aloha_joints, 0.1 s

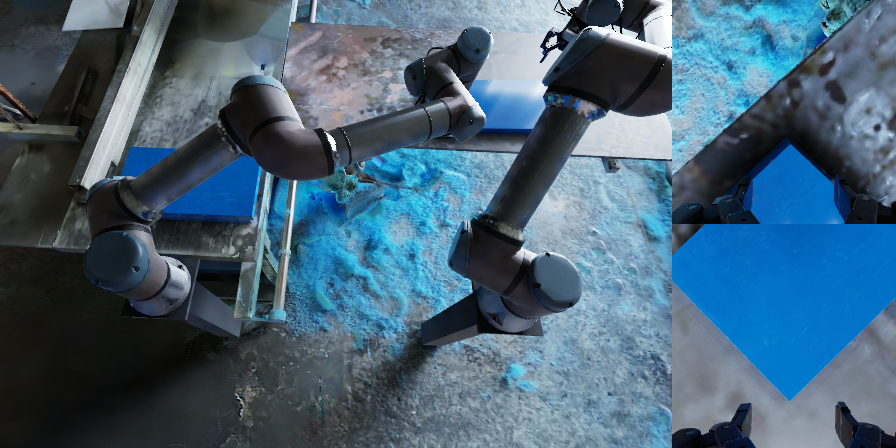R joints 63 -39 52 -102 -90 16, 785 -696 94, 0 1 -100, 67 75 1, 69. L joints 25 -24 26 -103 -79 -22, 561 -309 92, 25 -8 -97, 65 75 10, 69. Camera -205 3 906, 42 0 -91, 4 -100 2
[0.444, -0.416, 0.460, -1.790, -1.379, -0.378, 0.79, 1.104, -0.680, 0.905, -1.788, -1.562, 0.271, 0.79]

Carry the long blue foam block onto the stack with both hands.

[0.444, -0.418, 0.467, -1.794, -1.380, -0.378, 0.79, 1.104, -0.680, 0.905, -1.788, -1.562, 0.271, 0.80]
